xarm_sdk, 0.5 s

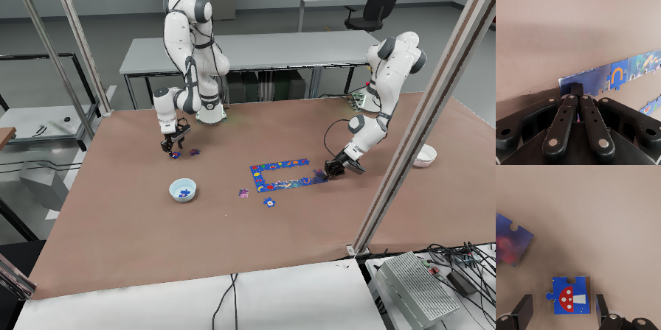R 312 -728 28, 1 1 -100, 77 -64 0, 68. L 587 6 16, 1 -57 -82, 1 -82 57, 0. Camera 1492 -486 987, -73 9 -68, 12 99 0
right.set_servo_cartesian([312.2, -727.8, 27.9, 180.0, -0.4, 50.2])
right.set_gripper_position(658)
left.set_servo_cartesian([587.3, 6.5, 15.6, 145.3, -0.1, 0.9])
left.set_gripper_position(1)

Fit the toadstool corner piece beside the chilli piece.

right.set_servo_cartesian([312.0, -728.9, 23.7, 180.0, -0.3, 50.2])
right.set_gripper_position(655)
left.set_servo_cartesian([588.1, 6.4, 10.6, 145.4, 0.0, 0.9])
left.set_gripper_position(0)
